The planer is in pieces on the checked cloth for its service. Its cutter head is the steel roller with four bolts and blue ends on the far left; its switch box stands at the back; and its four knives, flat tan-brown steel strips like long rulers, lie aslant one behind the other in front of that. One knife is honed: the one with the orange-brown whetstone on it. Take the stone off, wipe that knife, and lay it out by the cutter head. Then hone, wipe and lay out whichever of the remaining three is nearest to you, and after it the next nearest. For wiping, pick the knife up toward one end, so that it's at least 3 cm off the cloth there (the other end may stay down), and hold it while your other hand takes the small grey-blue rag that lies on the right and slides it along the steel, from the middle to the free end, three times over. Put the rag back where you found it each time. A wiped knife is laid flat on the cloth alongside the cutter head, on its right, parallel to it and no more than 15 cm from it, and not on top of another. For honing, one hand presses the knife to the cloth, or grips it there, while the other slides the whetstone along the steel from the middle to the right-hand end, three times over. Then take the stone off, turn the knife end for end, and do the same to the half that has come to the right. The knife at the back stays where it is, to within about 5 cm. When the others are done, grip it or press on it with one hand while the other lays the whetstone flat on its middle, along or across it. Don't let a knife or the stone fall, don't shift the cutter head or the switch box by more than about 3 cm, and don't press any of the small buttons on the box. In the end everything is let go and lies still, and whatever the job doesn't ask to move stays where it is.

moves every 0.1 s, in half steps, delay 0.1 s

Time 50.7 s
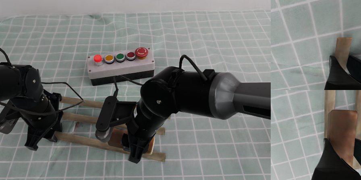C553 R489619303470595506524502597038 L443628312500600499522501598021

R449484510
R452484512504498501500
R452484512
R462482511
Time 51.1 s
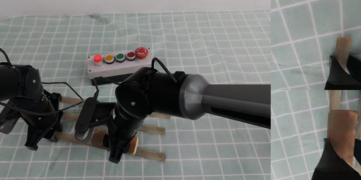C553 R481619303470595505522501598038 L443628312500600499522501598021

R469484512
R473486513
R476486513
R478484512
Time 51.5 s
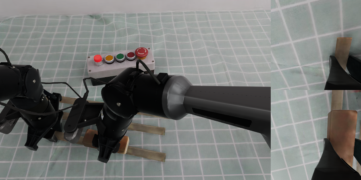C553 R476621304470595505522501598038 L443628312500600499522501598021

R479484510
R479482510
R479482513
R483482512
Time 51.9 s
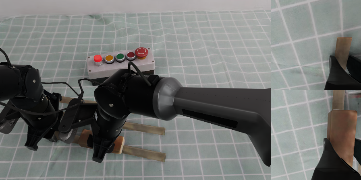C553 R473622304470595505522502598038 L443628312500600499522501598021

R490478510
R495478509
R495476509
R495476509
R495476509
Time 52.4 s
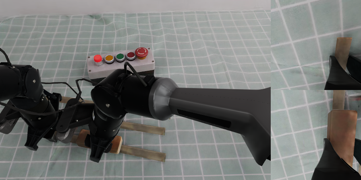C553 R472622305470595505522501598038 L443628312500600499522501598021

R496480507
R499484504
R499488501
R499490501
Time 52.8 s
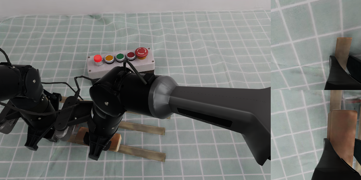C553 R472620306470595507522500598038 L443628312500600499522501598021

R499494501
hold
hold
hold
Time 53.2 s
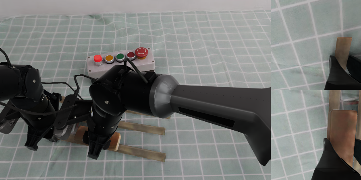C553 R472619306469595507522500598038 L443628312500600499522501598021

hold
R496514499
R491528495
R491540495
R494552497
R527548492
R558536486
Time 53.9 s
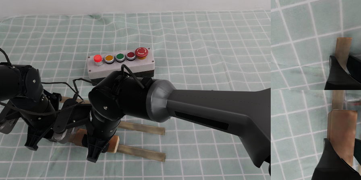C553 R471623305469595507522500598038 L443628312500600499522501598021

R577524483
R583512485
R586512485
R585512484
